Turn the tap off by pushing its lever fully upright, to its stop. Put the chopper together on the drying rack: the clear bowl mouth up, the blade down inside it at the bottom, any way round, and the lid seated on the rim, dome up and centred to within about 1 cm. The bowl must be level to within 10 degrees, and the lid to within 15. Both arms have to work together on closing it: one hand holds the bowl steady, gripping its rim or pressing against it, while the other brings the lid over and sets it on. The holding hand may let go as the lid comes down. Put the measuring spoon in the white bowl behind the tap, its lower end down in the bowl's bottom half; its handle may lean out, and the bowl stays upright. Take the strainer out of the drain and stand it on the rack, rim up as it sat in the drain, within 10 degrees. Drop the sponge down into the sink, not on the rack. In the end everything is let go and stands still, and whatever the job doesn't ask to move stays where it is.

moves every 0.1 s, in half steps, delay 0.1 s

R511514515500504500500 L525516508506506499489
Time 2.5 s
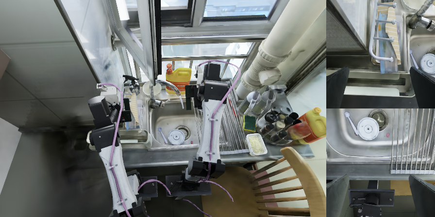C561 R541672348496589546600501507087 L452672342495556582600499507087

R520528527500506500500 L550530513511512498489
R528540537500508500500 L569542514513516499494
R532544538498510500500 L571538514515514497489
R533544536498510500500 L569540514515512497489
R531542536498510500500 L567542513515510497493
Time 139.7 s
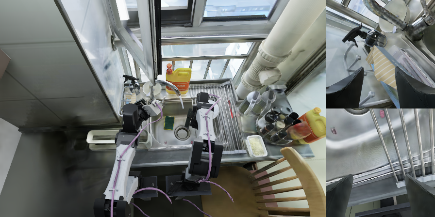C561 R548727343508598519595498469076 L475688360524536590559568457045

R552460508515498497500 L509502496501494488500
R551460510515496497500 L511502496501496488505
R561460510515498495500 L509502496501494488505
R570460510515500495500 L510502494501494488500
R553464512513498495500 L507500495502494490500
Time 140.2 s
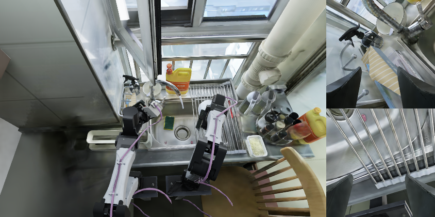C561 R562725340511597520593497463076 L476688358525533591565564459051

R542476516511496496500 L507500495503494488505
R536486514511496496500 L505502495501494488505
R536492514511496496500 L507502495501494488500
R526490512509496498500 L507502497500494490500
R512498511506494499500 L507502497500494490505
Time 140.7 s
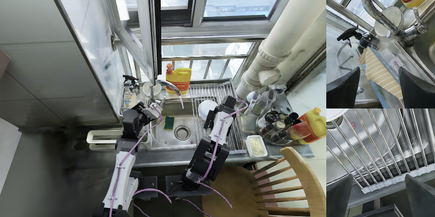C561 R571725339514596523592496461076 L477688356526530592569561460055

R504502511506494499500 L504502499500494490505
R500506510506494501500 L502502498500494490500
R495512503 L504502499500494492500
R496514501 L504502499502494492500
R494514501 L504502501502494492500
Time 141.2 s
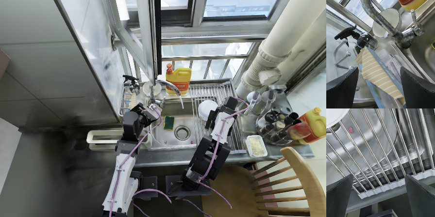C561 R572726341514596525592496461076 L478688355526529592572558461059

R495508503 L502502500499494494500
R493502503 L502502502499494496500
R495498503 L501502504
R495498503 L501502504
R495498503 L501502504
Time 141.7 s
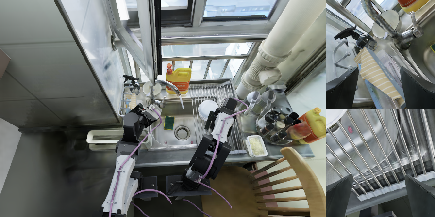C561 R572728340514596524592497461076 L478688354526527593573557463059

R495498503 L499502504
R496498501 L499502504
R498496502 L499504504
R498496502 L501504504
R500496502
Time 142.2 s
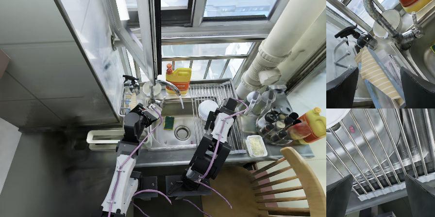C561 R572729341512596525593498463076 L478688354524527593575556464059

R500496500
R500496500
R500496500
R500496500
R500496500
R500496500
R502496502
hold
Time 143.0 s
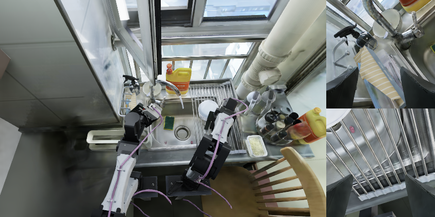C561 R572728341512596525593498463076 L478689355524527593575556464059

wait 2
R491472502500500498500
R481444502
R457452509500498492500
R442468528505494487500
R432492521501496488500
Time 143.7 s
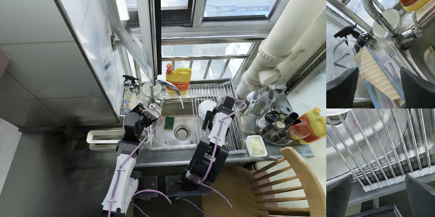C561 R566724340511596525594497467076 L478689355524527593575556464060

R430512511498500489493
R427526504494502488493
R428528502494502488495
R433534507496502489500
R437540508496502489500
